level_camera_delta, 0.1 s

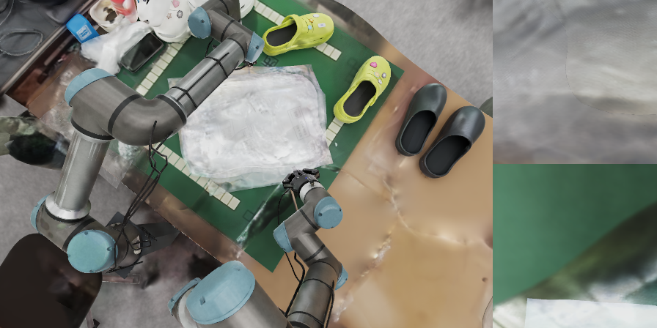R 169 1121 158, -16 85 50, -95 0 -30, 0. L -34 1129 511, 8 87 -49, -99 0 -16, 88. Camera 1138, 0 99 16, 100 0 0

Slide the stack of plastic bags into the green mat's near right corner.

R505499488500499500499 L500500483500498500499
